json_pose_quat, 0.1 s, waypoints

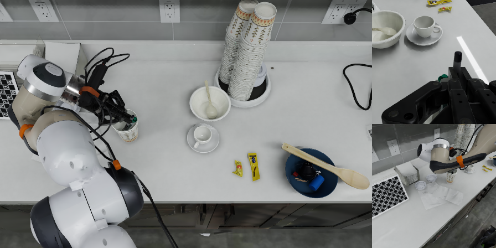R 611 107 155, -20 -81 -55, -97 25 -2, 9. Camera 122 -73 1075, 46 -1 -89, 0 -100 1
{"arm": {"position": [0.611, 0.107, 0.155], "rotation": [0.368, 0.534, -0.701, 0.297], "gripper": 0.009}}

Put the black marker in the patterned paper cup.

{"arm": {"position": [0.609, 0.109, 0.135], "rotation": [0.370, 0.541, -0.700, 0.284], "gripper": 0.000}}
